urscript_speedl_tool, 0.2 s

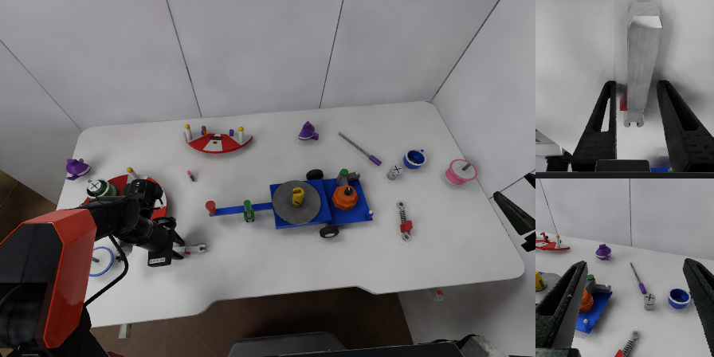R 410 396 214, -44 -1 90, 90 0 44, 70. L -218 672 196, 27 96 2, -6 0 100, 28. Camera 688, 0 86 51, 100 0 0

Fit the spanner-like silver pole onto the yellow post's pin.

speedl(in_tool([0.000, 0.000, 0.000, 0.00, 0.00, 0.00]), a=5) # right
rq_move(67) # right
speedl(in_tool([0.000, 0.000, 0.000, 0.00, 0.00, 0.00]), a=5) # left
rq_move(191) # left
